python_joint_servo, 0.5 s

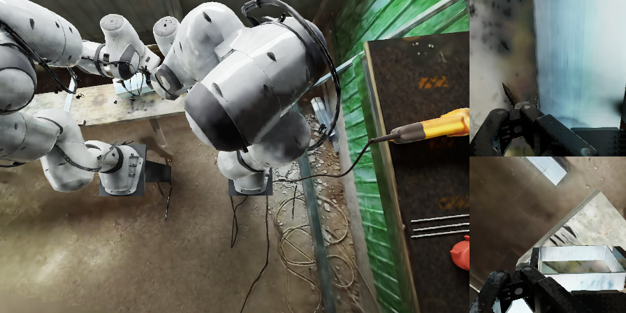R joints 28 -5 11 -155 1 151 -17, 318 -38 98, 0 -1 -100, -80 61 0, 76. L joints -68 7 44 -156 -13 159 61, 374 147 44, 0 2 -100, 97 26 0, 77. Camera -96 -218 946, 12 0 -99, 0 -100 0
right.servo_j([0.489, -0.081, 0.184, -2.708, 0.014, 2.629, -0.295])
right.gripper.move(0.076)
left.servo_j([-1.185, 0.118, 0.769, -2.715, -0.219, 2.777, 1.060])
left.gripper.move(0.077)

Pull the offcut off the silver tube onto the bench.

right.servo_j([0.488, -0.086, 0.183, -2.711, 0.018, 2.629, -0.298])
right.gripper.move(0.036)
left.servo_j([-1.195, 0.170, 0.702, -2.639, -0.297, 2.741, 1.044])
left.gripper.move(0.036)
